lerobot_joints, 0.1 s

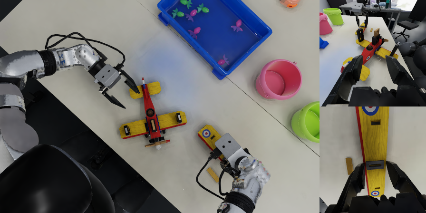R joints -68 -62 81 36 24 4 56, 299 -250 33, 3 21 -98, 99 -15 0, 49. L joints -45 62 -69 17 -52 -30 -56, 234 76 96, -3 -94 -34, -100 2 1, 49. Camera 192 -68 905, 10 8 -99, 65 -76 0
{"right_j1.pos": -67.8, "right_j2.pos": -61.9, "right_j3.pos": 80.9, "right_j4.pos": 36.1, "right_j5.pos": 23.6, "right_j6.pos": 3.9, "right_j7.pos": 55.9, "right_grip.pos": 59, "left_j1.pos": -45.4, "left_j2.pos": 62.1, "left_j3.pos": -68.7, "left_j4.pos": 17.2, "left_j5.pos": -52.3, "left_j6.pos": -29.9, "left_j7.pos": -56.0, "left_grip.pos": 59}

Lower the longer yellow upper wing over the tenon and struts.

{"right_j1.pos": -66.6, "right_j2.pos": -63.6, "right_j3.pos": 79.8, "right_j4.pos": 47.2, "right_j5.pos": 21.1, "right_j6.pos": -17.3, "right_j7.pos": 60.3, "right_grip.pos": 10, "left_j1.pos": -45.4, "left_j2.pos": 62.1, "left_j3.pos": -68.7, "left_j4.pos": 17.2, "left_j5.pos": -52.3, "left_j6.pos": -29.9, "left_j7.pos": -56.0, "left_grip.pos": 60}
